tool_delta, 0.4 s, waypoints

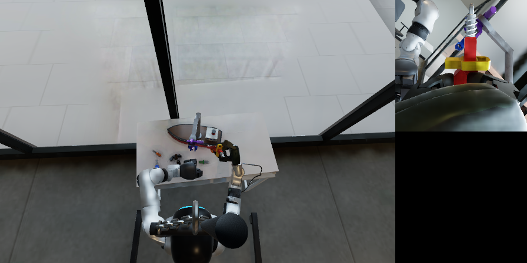R 93 857 310, -97 -25 6, 22 -68 71, 16, tips -28 74 131, -23 91 128, -57 44 58. L -10 1038 265, 22 91 35, 94 -9 -34, 32, tips 24 57 122, 24 93 126, 50 34 46. Camera 1100, 1 91 42, 100 -1 0

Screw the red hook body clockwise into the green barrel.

R500500500500500500484t500500500i500501500 L495497499500509537507t500501500i500499500
